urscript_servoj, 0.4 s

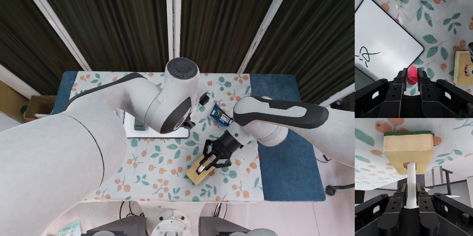R joints 119 -32 -125 -141 16 115 -9, 307 -128 84, -56 65 -51, -76 -65 1, 14. L joints -15 7 -16 -130 3 137 -30, 452 -29 164, 0 0 -100, -75 -66 0, 16. Camera 181 -16 858, 38 0 -92, 1 -100 1
servoj([2.0709, -0.5669, -2.1870, -2.4567, 0.2809, 2.0134, -0.1585]) # right
rq_move(213) # right
servoj([-0.2688, 0.1245, -0.2846, -2.2669, 0.0467, 2.3833, -0.5197]) # left
rq_move(207) # left

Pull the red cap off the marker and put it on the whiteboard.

servoj([2.0698, -0.5593, -2.1812, -2.4615, 0.2828, 2.0209, -0.1586]) # right
rq_move(135) # right
servoj([-0.2394, 0.2619, -0.2396, -2.1866, 0.0945, 2.4374, -0.4758]) # left
rq_move(255) # left
